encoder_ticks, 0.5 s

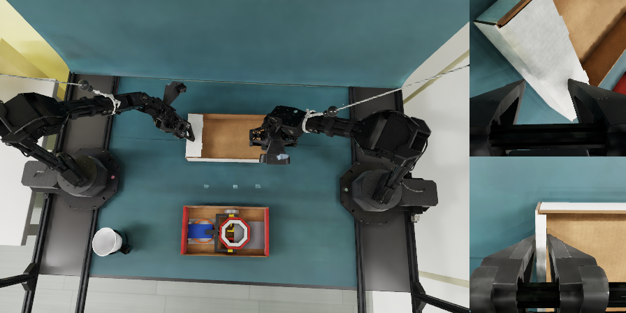R joints -27 17 21 13 59 -126, 129 -134 23, -21 -2 -98, -3 100 -1, 8. L joints 46 6 43 -61 42 33, 157 150 46, -23 -59 -77, -41 -66 63, 46. Camera -151 -23 1026, 24 1 -97, 5 -100 0
1743,2245,2289,2195,2715,615,8,2568,2118,2539,1352,2523,2426,46

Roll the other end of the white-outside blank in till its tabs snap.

1742,2247,2292,2195,2712,615,0,2484,2068,2597,1352,2340,2163,35
